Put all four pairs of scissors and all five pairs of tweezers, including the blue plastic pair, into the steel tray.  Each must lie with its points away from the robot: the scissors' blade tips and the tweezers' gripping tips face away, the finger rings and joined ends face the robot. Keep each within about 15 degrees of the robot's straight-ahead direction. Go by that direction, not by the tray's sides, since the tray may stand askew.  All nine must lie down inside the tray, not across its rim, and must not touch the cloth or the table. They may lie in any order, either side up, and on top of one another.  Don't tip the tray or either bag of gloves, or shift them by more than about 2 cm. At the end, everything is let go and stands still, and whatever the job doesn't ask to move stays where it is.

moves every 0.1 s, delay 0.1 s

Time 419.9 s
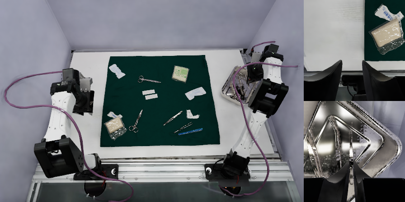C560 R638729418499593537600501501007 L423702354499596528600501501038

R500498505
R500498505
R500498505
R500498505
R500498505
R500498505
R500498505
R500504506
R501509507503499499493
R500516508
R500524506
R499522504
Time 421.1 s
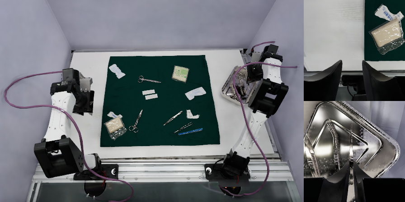C560 R639732420500592539600500501007 L424702354499596528600501501038

R499518504
R498515503500499501514
R498513501499499501513
R498512500499499501512
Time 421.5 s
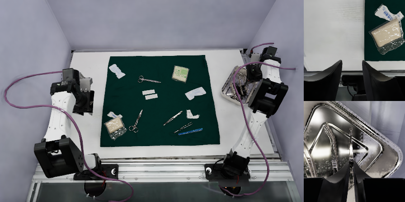C560 R640733421500591541600499501013 L424702354499596528600501501038

R497512499
R496512499
R496512498
R496504498
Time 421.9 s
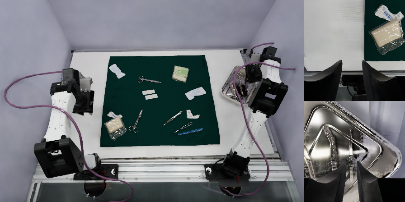C560 R640734421501591541600499501019 L424702354499596528600501501038

R496495498
R496475498
R496455499
R484446500500496501500
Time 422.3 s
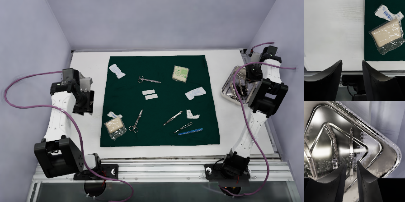C560 R640727422501591542600498501019 L424702354499596528600501501038

R470450496499493502500
R442472490498486504507
R420475491500480504507
R406472496506476503511
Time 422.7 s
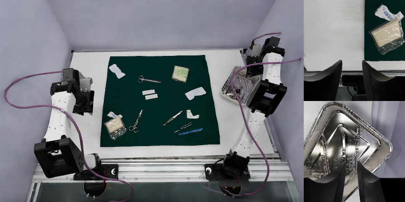C560 R630720421496592539600501508025 L424702354499596528600501501038

R404466505513473502506
R407471511517473503510
R410481513517473504506
R411492512515474505509
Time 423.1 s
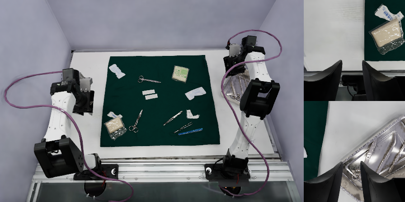C560 R599715420483589543594502533036 L424702354499596528600501501038

R411499512514474505506
R411500511514474506508
R408497511515473507500
R406490511515473508500
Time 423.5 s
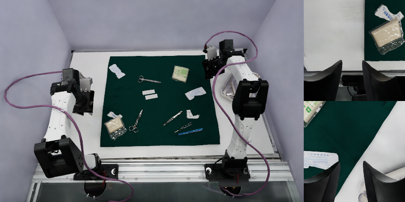C560 R575720421471586543585503552044 L424702354499596528600501501038

R406487510515473509500
R406487509513473509500
R405491508511473510500
R405495510509472510500
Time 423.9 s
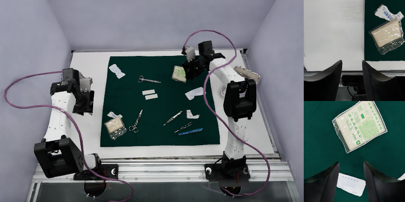C560 R547718422455578542570502572045 L424702354499596528600501501038

R404500510508472510500
R405504506506472510500
R406506502505472510500
R415510499504474510500
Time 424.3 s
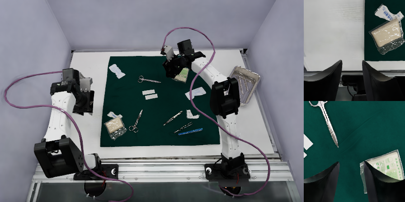C560 R514718427437569534547500588045 L424702354499596528600501501038

R424515495502476509500
R449518492499482506500
R469517492498487504500
R488512491497491502500
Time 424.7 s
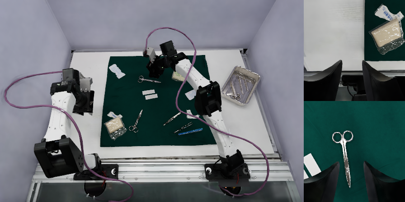C560 R495722428427564525532499595045 L424702354499596528600501501038

R496504493498494501500
R497499496500495502500
R497500496500495502500
R497502496500496502500
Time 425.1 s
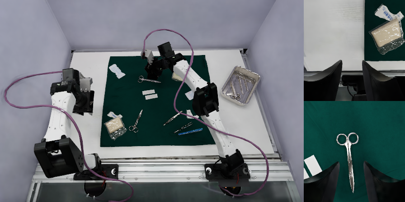C560 R493723426427564522529501596045 L424702354499596528600501501038

R497502496500496502500
R498502496500496501500
R497499497500496502500
R497498498501496502500
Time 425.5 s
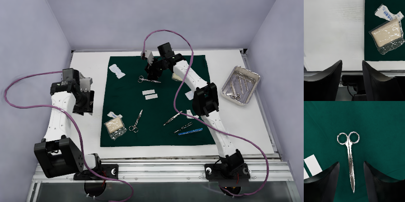C560 R494724426427565521529501596045 L424702354499596528600501501038

R497498498501496502500
R497498498501496502500
R497498498501496502500
R497498498501496502500
R497498498500496502500
R498498498500497501500
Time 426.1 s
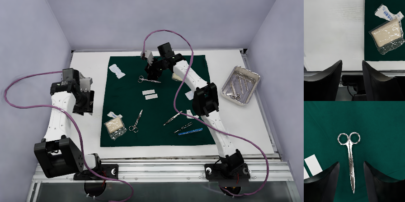C560 R493724426426564520528501596045 L424702354499596528600501501038

hold
R500503499
R501505498
R501505499
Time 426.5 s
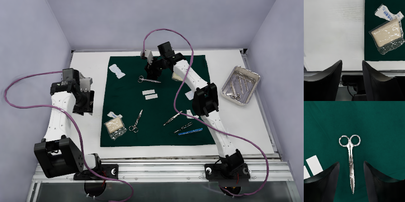C560 R493722426425563520526500597045 L424702354499596528600501501038

R501507498
R501506498
R501512498499499500500
R501519497500498500500
R501528496501497500500
R501524498504497501500
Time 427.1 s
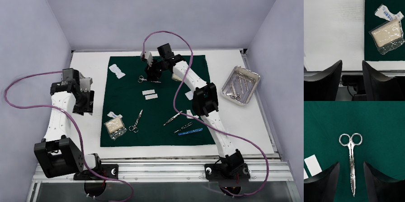C560 R493732424426565516524504597045 L424702354499596528600501501038

R498508504507498503500
R498505505507499503500
R499511504504499501500
R501518501
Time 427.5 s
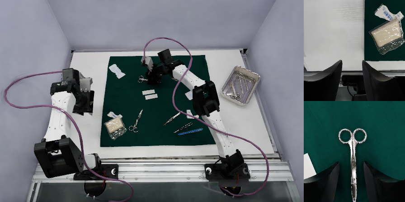C560 R492734425423562518522499598045 L424702354499596528600501501038

R503522500
R504525499
R505519498499501497500
R506512496498502496500
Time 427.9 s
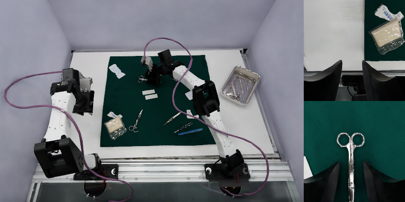C560 R491734426421559519521496598045 L424702354499596528600501501038

R507513495497502496460
R507513495496502495460
R508513496497503495467
R508513497497503495491
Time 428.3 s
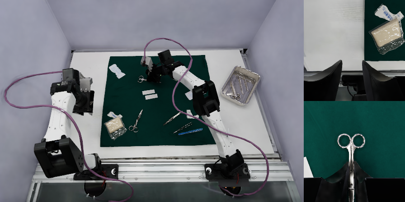C560 R491734425421558518520497598009 L424702354499596528600501501038

R508513497497503495491
R508513497497503495491
R508505497497503495491
R508497497497503495491
R511477494497501495491
R513458491497499495491
R524447478498490496491
R533438468500482498491
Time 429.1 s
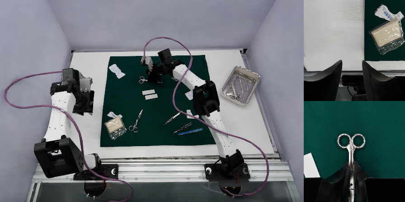C560 R493730423423563514518500598009 L424702354499596528600501501038

R549449449500470500491
R558456436500462502491
R562472425499456503491
R561488418498452503491
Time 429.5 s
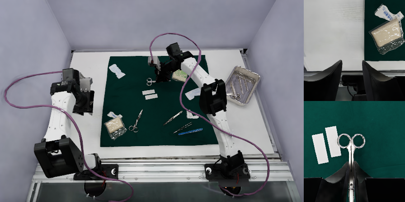C560 R509721411425565493490500600009 L424702354499596528600501501038

R550505422496457503491
R540514429495463504491
R524512448496474505491
R512503468498484506491
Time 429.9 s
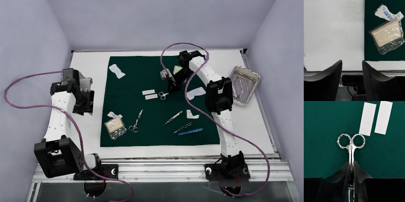C560 R522728395433566466458504591009 L424702354499596528600501501038

R504492484500492505491
R502488490500496504491
R502487490498499503491
R502486490497500502491
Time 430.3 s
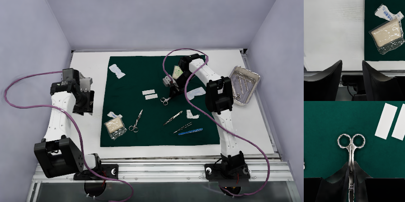C560 R524730391435564460448500585009 L424702354499596528600501501038

R502485491496501502491
R501483493497501502491
R501483493497501502491
R501483493497501502491
R501483493497501502491
R501483493497501502491
